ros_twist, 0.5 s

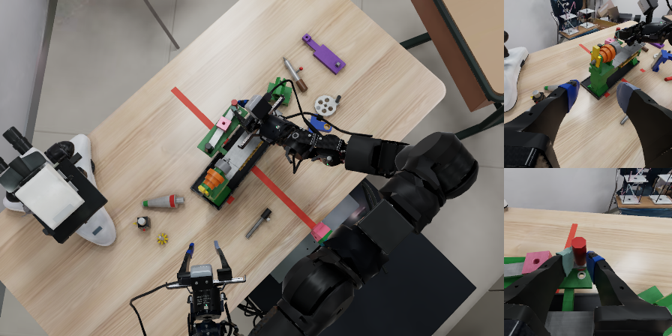R 427 -52 123, 93 13 -34, 13 -99 -1, 15. L 219 238 220, 76 -61 -24, -63 -78 0, 44. Camera 67 239 1402, 17 -16 -97, -69 -72 0

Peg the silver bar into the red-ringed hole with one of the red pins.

right_twist: {linear: {x: -0.001, y: 0.000, z: -0.002}, angular: {x: -0.01, y: 0.00, z: 0.00}}
right_gripper: {position: 0.032}
left_twist: {linear: {x: 0.000, y: 0.000, z: 0.000}, angular: {x: 0.00, y: 0.00, z: 0.00}}
left_gripper: {position: 0.044}
